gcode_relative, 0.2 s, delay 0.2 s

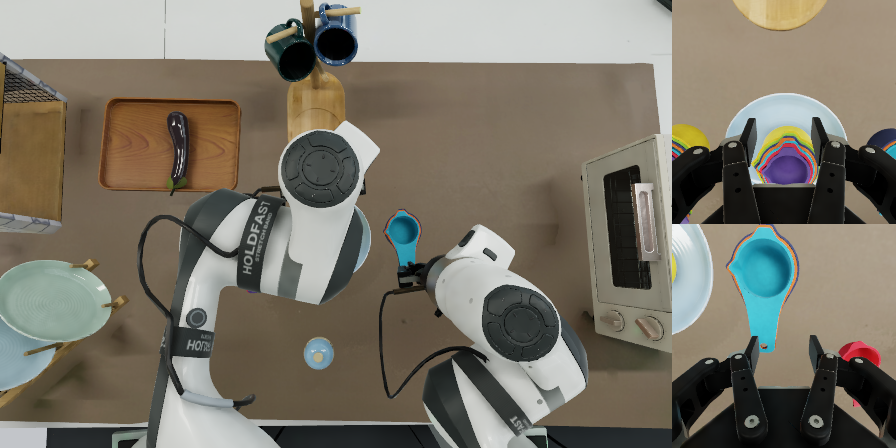R 456 -179 88, 16 1 -99, 15 -99 2, 54. L 591 17 123, 14 3 -99, 8 -100 -1, 50. Camera 461 -5 753, 11 0 -99, 0 -100 0

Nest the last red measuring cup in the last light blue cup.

T1 G91 G1 X-14.3 Y-25.4 Z-2.9 A-0.2 B0.1 C3.1 S53.6
T2 G91 G1 X0.0 Y0.0 Z0.0 A0.0 B0.0 C0.0 S49.4
